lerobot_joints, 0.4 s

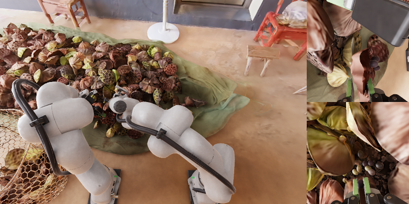R joints 72 41 -26 -103 -28 181 101, 503 316 142, 56 38 -74, -8 -86 -50, 11. L joints -42 6 68 -138 -38 105 65, 376 353 165, -15 -66 -74, -17 -72 68, 24. Camera -144 -5 1153, 54 1 -84, 2 -100 -1
{"right_j1.pos": 72.1, "right_j2.pos": 40.7, "right_j3.pos": -25.6, "right_j4.pos": -102.7, "right_j5.pos": -27.8, "right_j6.pos": 180.7, "right_j7.pos": 101.3, "right_grip.pos": 13, "left_j1.pos": -41.5, "left_j2.pos": 6.2, "left_j3.pos": 68.4, "left_j4.pos": -137.8, "left_j5.pos": -37.8, "left_j6.pos": 104.5, "left_j7.pos": 64.7, "left_grip.pos": 28}

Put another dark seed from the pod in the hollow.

{"right_j1.pos": 70.2, "right_j2.pos": 45.4, "right_j3.pos": -25.1, "right_j4.pos": -97.6, "right_j5.pos": -27.3, "right_j6.pos": 180.9, "right_j7.pos": 101.4, "right_grip.pos": 0, "left_j1.pos": -41.5, "left_j2.pos": 6.2, "left_j3.pos": 68.4, "left_j4.pos": -137.8, "left_j5.pos": -37.8, "left_j6.pos": 104.5, "left_j7.pos": 64.7, "left_grip.pos": 0}
